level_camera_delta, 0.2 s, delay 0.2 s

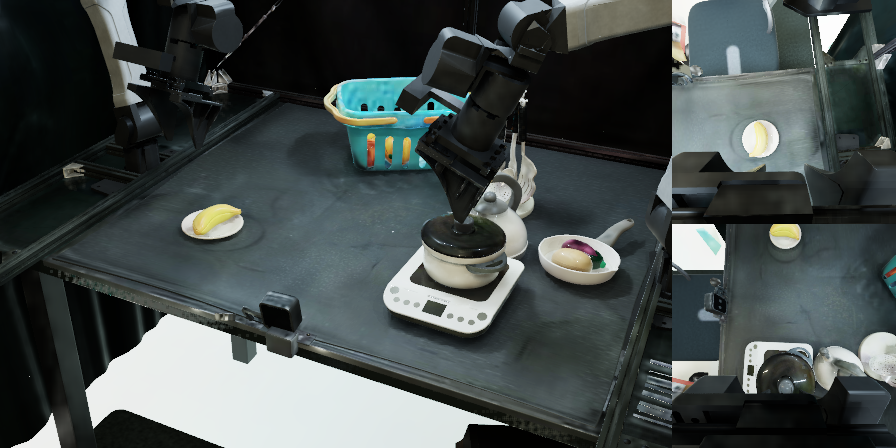R 173 516 952, -36 92 18, 45 0 89, 45. L -244 519 1196, -24 91 -35, -84 -2 54, 58. Camera 656, 0 49 87, 100 1 0

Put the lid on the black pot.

R520459490500501501499 L500500500500500500499
